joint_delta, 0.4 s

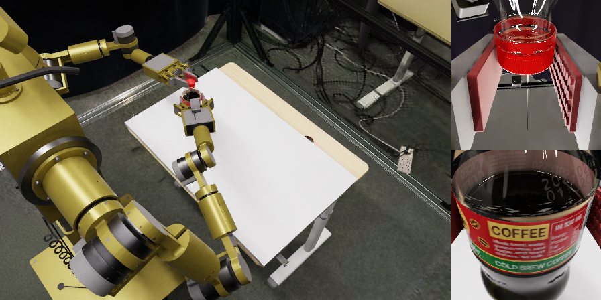R joints -72 72 -158 117 3 -38 -158, 488 13 273, 48 81 -34, 86 -51 1, 62. L joints -113 -84 118 -76 -120 62 -87, 486 15 354, 4 -97 26, 100 4 0, 28. Camera -60 -743 1263, 40 43 -81, 74 -67 1

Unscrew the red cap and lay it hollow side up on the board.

R502500498500506501501460 L662536544252578239481489
